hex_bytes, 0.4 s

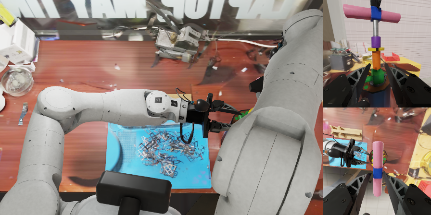R 285 718 350, 1 100 0, 99 -1 11, 37. L 241 866 358, 99 0 -15, -15 1 -99, 43. Camera 1121, 0 91 42, 100 0 0

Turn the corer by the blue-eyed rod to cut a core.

7F58006E07FA804803763800800800800800800760
